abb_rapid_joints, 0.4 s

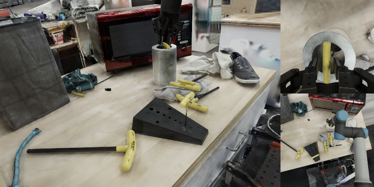R joints -198 -64 85 -113 -78 7, 685 -31 176, 9 18 -98, -41 -89 -21, 26. Camera 194 575 369, 65 -59 -48, -70 -71 -8
MoveAbsJ [-198.1,-63.5,85.3,-113.4,-78.4,7.0], vmax, fine, tool0;
g_MoveTo 26.3;

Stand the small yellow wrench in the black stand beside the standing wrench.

MoveAbsJ [-198.1,-63.4,85.1,-113.0,-78.5,7.0], vmax, fine, tool0;
g_MoveTo 0.2;
